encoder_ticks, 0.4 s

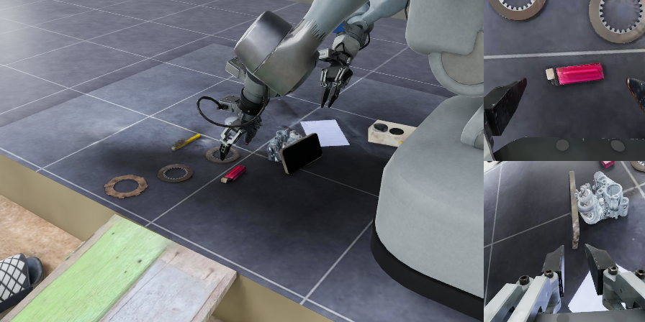R joints -31 38 -38 66 35 3 -62, 347 -198 131, -11 74 -66, 94 -14 -32, 23. L joints 31 -59 42 -85 -95 25 -54, 451 100 79, 36 -3 -93, -5 -100 2, 99. Camera -247 1051 734, 50 -71 -50, -82 -58 0
1693,2479,1611,2798,2443,2082,1339,23,2406,1380,2527,1077,963,2332,1430,99

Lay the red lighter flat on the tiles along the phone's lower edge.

1692,2479,1610,2798,2442,2082,1339,24,2408,1342,2515,1121,940,2307,1391,99
